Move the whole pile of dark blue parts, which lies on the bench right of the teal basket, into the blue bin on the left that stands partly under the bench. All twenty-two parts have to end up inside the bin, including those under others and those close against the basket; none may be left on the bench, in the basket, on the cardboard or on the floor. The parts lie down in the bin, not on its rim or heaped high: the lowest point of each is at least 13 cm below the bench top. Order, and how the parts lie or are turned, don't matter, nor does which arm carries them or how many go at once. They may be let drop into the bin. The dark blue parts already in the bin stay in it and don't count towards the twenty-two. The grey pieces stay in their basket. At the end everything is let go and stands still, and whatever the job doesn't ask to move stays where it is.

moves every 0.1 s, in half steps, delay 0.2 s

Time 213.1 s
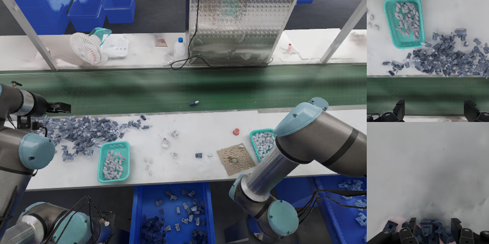C556 R646754385499600500541500409056 L381656368500588548400501498087

R500532500
R499522498500500500460
R499514498500500500460
R499508498500500500460
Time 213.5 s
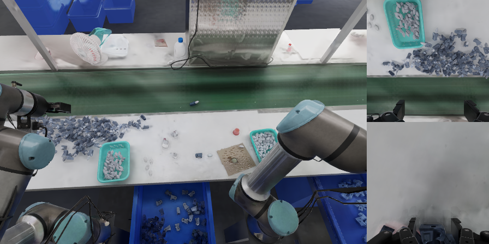C556 R646759385499600500541500409056 L381656368500588548400501498087

R499504498
R500502500500500500460
R499502498500500500462
R499502498500500500462
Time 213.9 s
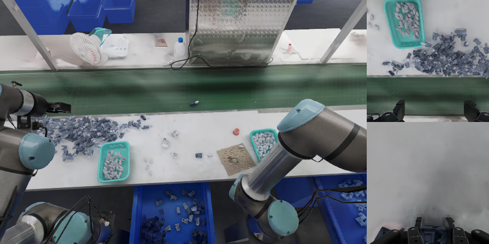C556 R646759385500600500541500409039 L381656368500588548400501498087

R499502498500500500462
hold
hold
hold
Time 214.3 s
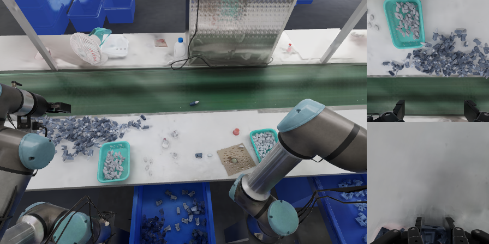C556 R646760385500600500541500409039 L381656368500588548400501498087

hold
R499454498
R499406498
R499360498
R501328502
R501360502
R478372490
R456386479
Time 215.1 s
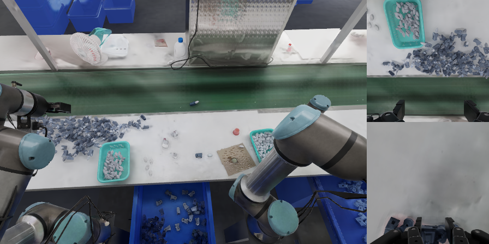C556 R646744385499600500541500409038 L381656368500588548400501498087

R458416481
R464440486
R478464492
R487480498
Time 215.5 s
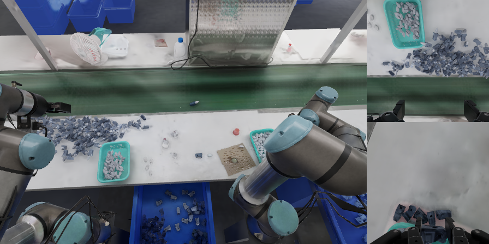C556 R642732383499600500541500409038 L381656368500588548400501498087

R494488500
R496492501
R498494501
hold
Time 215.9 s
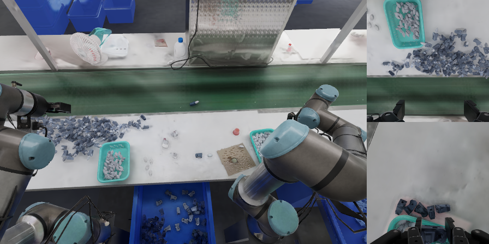C556 R641730382499600500541500409038 L381656368500588548400501498087

hold
hold
hold
hold
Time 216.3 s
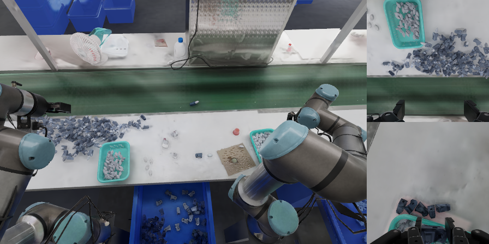C556 R641729382500600500541500409038 L381656368500588548400501498087

R493504501
R471506509500494500490
R437512519500490500490
R394518529500482500490
R348522537500476500490
R304526537500470500490
R262532531500464500490
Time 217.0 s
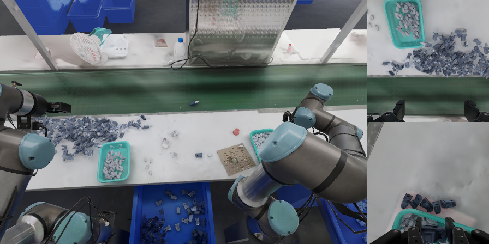C556 R633731385500600500545500411038 L381656368500588548400501498087

R228536515500458500490
R280530505500466500490
R260532485500462500490
R242534461500460500490
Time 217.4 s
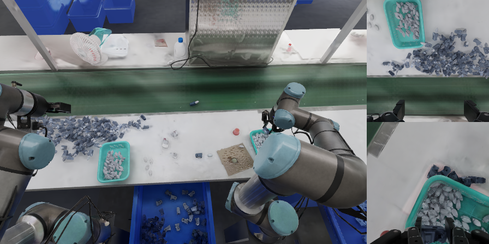C556 R604734389500600500558500419038 L381656368500588548400501498087

R293528462500468500490
R267532438500462500490
R250536408500458500490
R298530419500464500490
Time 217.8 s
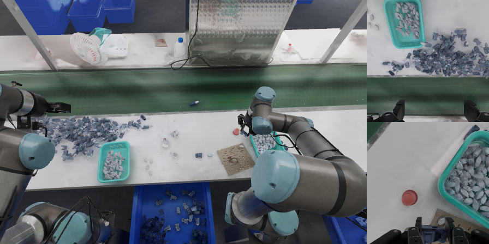C556 R577738386500600500570500428038 L381656368500588548400501498087

R281534389499460498490
R276536359499456498490
R323528380499464498490
R316532349500460500490
